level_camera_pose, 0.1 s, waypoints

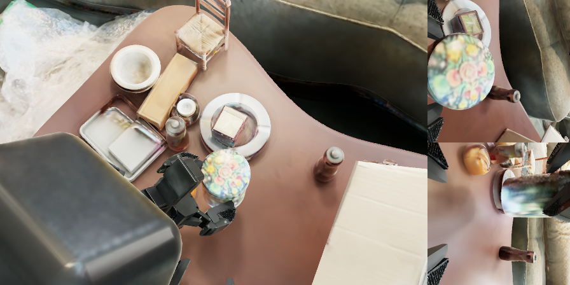R -5 1079 126, 38 34 86, 92 0 -40, 82. L 13 967 266, 62 65 44, 58 0 -82, 81. Camera 1135, 0 94 34, 100 0 0
R499770282538534586592500460082 L503742316562565544558500418081

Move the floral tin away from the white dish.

R499770281538534586592500460082 L503746308566565538550500413065
